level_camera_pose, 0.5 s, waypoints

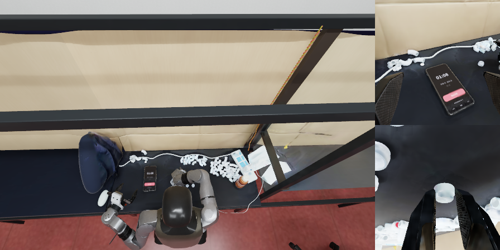R 24 1212 362, 32 91 27, -63 -1 78, 18. L -290 1049 246, 37 23 90, 93 -4 -37, 82. Camera 1233, 2 85 53, 100 -2 0
R506803341532591527437499578018 L427762311537523590593496463082

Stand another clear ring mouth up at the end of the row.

R514795334485599498450494586003
